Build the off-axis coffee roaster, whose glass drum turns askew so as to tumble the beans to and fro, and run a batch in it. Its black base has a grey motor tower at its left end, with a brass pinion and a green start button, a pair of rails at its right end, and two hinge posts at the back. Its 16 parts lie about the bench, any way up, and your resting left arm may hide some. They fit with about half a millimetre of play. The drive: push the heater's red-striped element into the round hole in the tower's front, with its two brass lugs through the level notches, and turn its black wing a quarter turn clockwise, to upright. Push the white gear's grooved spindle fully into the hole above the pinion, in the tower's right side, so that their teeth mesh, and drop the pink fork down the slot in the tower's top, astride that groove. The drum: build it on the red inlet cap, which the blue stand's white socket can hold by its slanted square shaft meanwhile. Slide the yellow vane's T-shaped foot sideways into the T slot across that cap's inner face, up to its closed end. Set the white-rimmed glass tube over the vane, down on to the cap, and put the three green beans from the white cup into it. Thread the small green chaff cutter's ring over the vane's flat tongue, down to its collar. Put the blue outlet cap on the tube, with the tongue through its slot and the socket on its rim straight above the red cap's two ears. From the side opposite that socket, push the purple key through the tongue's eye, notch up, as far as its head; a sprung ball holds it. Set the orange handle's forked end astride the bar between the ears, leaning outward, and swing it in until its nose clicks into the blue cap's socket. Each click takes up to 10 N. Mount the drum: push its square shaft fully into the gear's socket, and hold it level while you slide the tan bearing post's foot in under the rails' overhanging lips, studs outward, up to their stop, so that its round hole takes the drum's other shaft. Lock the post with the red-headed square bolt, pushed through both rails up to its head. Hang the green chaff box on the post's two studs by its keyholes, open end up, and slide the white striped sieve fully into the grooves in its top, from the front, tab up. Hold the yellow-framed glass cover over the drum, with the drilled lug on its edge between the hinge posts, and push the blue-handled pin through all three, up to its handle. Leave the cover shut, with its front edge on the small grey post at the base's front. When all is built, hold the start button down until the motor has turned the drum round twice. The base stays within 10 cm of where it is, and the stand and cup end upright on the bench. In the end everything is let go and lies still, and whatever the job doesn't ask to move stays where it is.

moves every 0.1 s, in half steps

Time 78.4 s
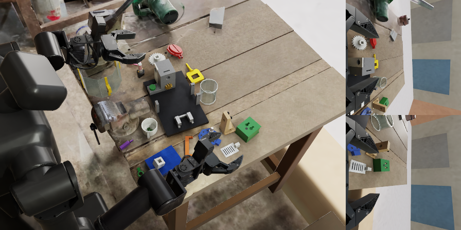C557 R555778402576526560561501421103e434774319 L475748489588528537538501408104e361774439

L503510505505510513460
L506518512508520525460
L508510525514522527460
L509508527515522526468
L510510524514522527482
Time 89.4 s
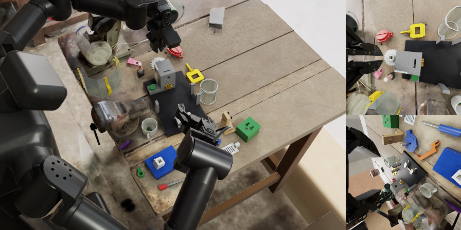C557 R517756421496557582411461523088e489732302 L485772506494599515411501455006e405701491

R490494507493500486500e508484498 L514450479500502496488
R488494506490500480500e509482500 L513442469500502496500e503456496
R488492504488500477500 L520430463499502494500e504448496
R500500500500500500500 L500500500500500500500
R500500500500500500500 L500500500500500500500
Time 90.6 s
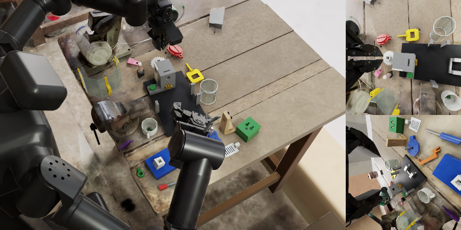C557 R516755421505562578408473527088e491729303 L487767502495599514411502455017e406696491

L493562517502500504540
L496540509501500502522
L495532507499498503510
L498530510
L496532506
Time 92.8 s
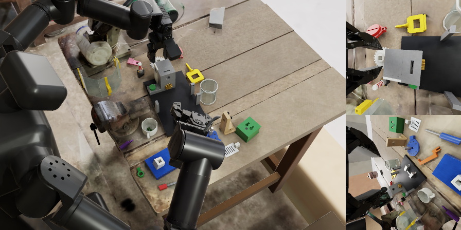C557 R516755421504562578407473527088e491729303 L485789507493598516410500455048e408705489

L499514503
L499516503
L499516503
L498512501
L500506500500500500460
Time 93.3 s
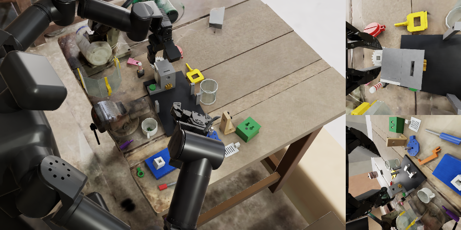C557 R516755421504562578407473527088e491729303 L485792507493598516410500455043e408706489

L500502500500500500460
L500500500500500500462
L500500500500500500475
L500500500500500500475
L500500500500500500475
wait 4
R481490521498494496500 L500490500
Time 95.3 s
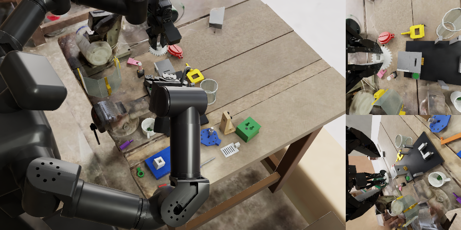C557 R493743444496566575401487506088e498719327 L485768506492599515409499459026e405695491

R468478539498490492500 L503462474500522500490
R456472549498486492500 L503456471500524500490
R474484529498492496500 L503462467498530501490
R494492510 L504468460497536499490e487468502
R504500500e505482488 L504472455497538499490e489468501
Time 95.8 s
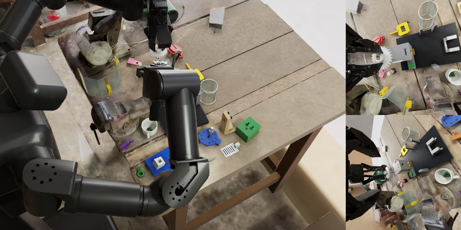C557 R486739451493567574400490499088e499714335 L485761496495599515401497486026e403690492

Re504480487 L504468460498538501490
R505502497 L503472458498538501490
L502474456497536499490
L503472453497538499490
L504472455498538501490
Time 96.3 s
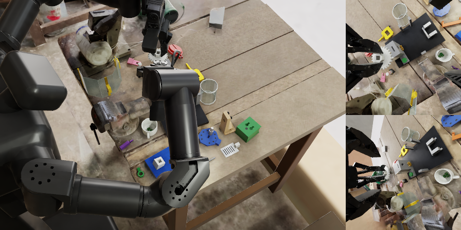C557 R486739451493567574400491499088e500711334 L485756484499599514402496521026e402687492

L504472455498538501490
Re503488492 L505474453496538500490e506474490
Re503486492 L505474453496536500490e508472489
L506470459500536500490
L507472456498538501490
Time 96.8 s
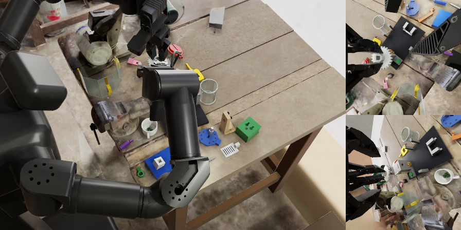C557 R487740451493567574400491500088e500710333 L486751472502599510416496554026e404683490

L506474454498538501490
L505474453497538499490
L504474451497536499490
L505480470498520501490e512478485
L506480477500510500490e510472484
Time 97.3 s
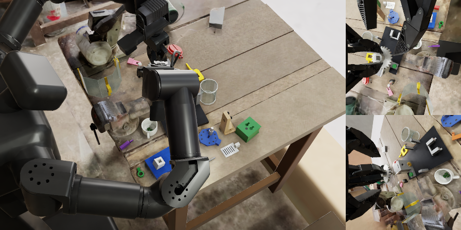C557 R487740451493567574400490500088e500710333 L486746462503600507433497574026e408680487

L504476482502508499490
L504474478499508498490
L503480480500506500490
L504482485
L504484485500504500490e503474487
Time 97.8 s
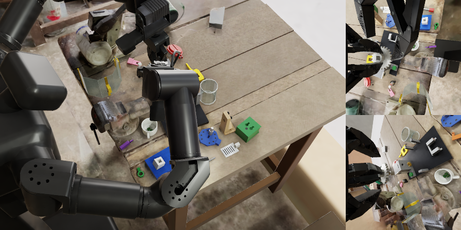C557 R487740451493567574400490500088e500710333 L487742457503600506437497578026e409677484

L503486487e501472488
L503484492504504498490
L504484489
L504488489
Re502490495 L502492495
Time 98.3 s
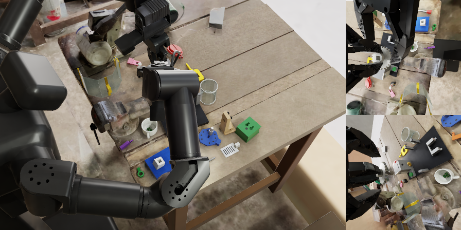C557 R487739451493567574400490500088e500710333 L487740455504600507439496579026e410674482

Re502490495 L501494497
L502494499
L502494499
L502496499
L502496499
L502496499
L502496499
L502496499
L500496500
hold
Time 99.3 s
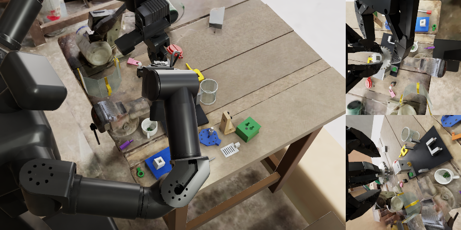C557 R487739451493567574400490500088e500709332 L487740454504600507439496579026e410673482

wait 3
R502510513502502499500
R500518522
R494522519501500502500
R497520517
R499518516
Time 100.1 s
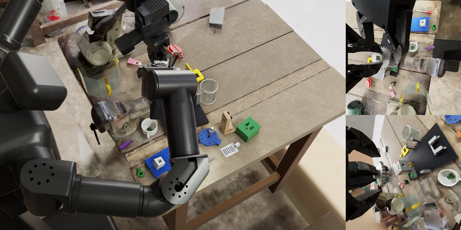C557 R487742455494566575400491500088e500711334 L487740454504600507439496579026e410673482

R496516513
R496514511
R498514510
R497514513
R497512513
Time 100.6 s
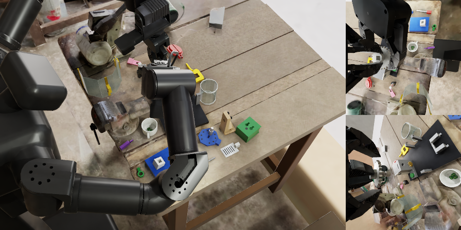C557 R487745458494566575400491500088e499712336 L487740454504600507439496579026e410673482

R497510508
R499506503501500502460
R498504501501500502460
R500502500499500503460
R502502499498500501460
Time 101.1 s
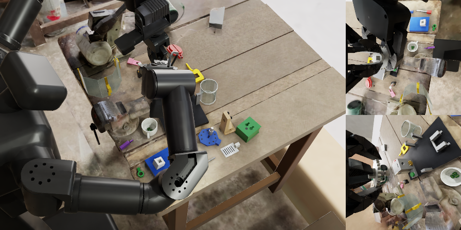C557 R486746459493565575401490500076e499712337 L487740455504600508439496579026e410673482

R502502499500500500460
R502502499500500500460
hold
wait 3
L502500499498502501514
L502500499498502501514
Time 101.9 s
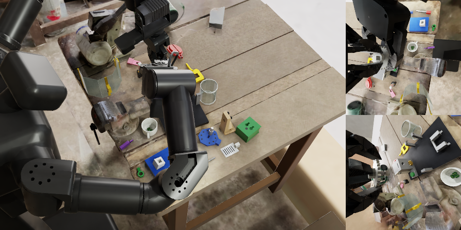C557 R486746459493566575401490500076e499712337 L487739454504600507440497580030e410673482

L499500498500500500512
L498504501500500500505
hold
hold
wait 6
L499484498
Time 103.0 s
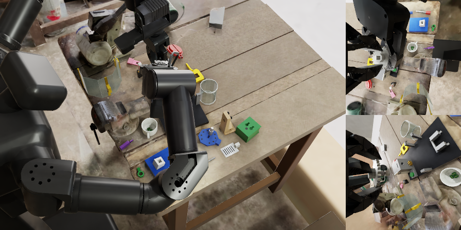C557 R486746459493566575401490500076e499713337 L487739454504600506440497580038e410673483

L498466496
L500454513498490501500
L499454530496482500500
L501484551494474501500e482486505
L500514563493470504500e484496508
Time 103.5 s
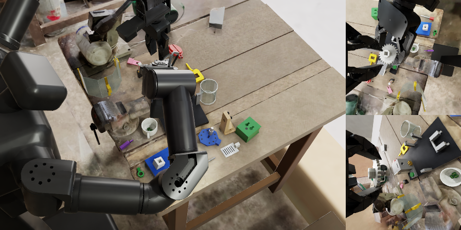C557 R486746459493566575401490500076e499713337 L487733461502600503429499571038e408671483

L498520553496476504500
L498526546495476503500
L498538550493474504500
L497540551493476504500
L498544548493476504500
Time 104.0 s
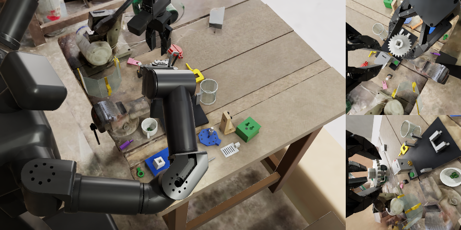C557 R486746459493566575401490500076e499713337 L487741474499600497415501553038e405675486

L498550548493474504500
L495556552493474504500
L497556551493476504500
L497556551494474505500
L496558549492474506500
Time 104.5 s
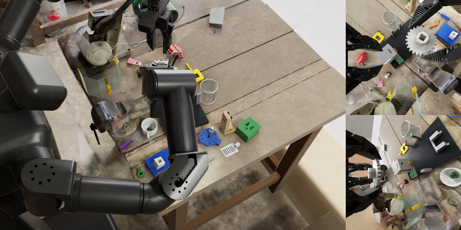C557 R486746459493566575401490500076e499713337 L487754487498600491405501533038e405682488

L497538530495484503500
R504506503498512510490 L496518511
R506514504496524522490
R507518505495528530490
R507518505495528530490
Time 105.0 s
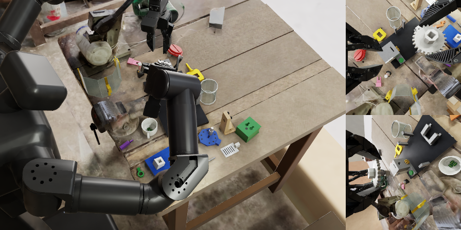C557 R487748459495567574404477514076e498715338 L486757490498599489404501528038e405684489

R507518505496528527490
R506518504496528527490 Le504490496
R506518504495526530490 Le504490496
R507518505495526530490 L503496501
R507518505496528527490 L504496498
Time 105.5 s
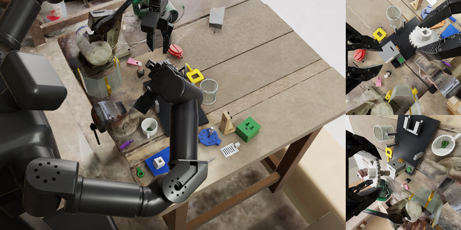C557 R490753460497569572422454541076e497722337 L486758490497599489404500528038e406683489

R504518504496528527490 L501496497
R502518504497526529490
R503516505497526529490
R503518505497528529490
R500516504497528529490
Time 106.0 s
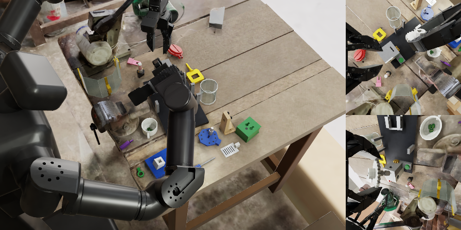C557 R492757461498572570449439561076e494729337 L486757489497599489404501528038e406683489

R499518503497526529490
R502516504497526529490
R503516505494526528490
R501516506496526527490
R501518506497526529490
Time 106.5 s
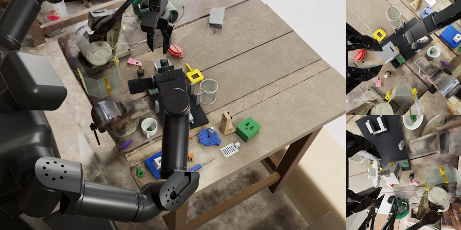C557 R494761462497574567482434573076e490736338 L486757489498599489404501528038e406683489

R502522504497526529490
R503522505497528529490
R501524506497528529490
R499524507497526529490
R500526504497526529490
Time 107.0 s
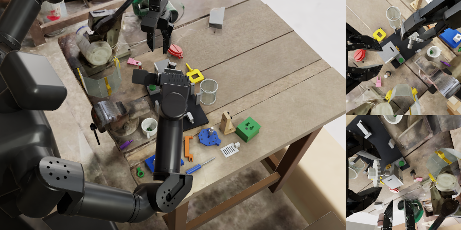C557 R496768463495576565518437575076e486743339 L486757489497599489404501528038e406683489

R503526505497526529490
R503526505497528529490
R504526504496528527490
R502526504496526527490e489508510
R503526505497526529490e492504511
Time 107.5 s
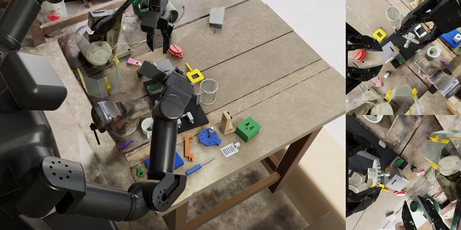C557 R497774464491576564552449568076e482747342 L486757489497599489404501528038e406683489

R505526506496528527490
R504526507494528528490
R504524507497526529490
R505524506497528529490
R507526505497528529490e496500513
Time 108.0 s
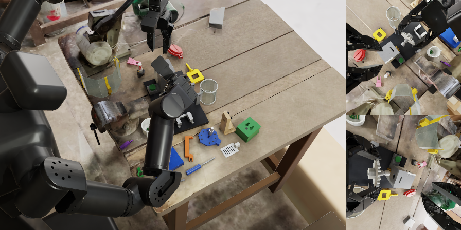C557 R499781465488577563579469553076e478750347 L486757489497599489404501528038e406683489

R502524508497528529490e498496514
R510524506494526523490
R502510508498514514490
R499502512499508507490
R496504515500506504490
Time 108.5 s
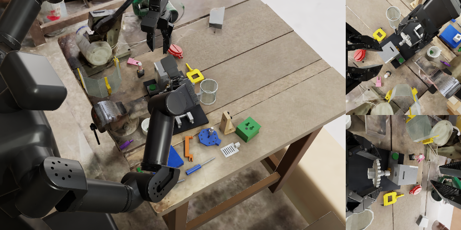C557 R499785466486577563590483541076e477749350 L486757489497599489404501528038e406683489

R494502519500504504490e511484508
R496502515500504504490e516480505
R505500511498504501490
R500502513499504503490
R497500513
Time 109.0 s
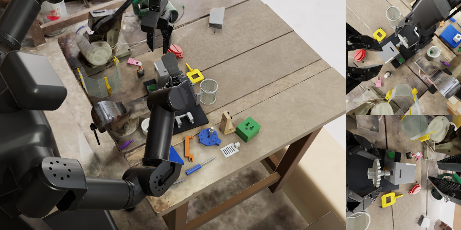C557 R498786470485577563592487538076e478747353 L486757489497599489404501528038e406683489

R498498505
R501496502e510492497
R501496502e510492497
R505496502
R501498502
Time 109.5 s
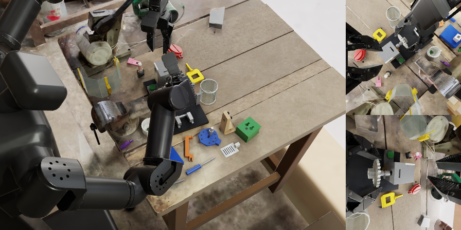C557 R498786470485576563592487537076e479746353 L486757489497599489404501528038e406683489

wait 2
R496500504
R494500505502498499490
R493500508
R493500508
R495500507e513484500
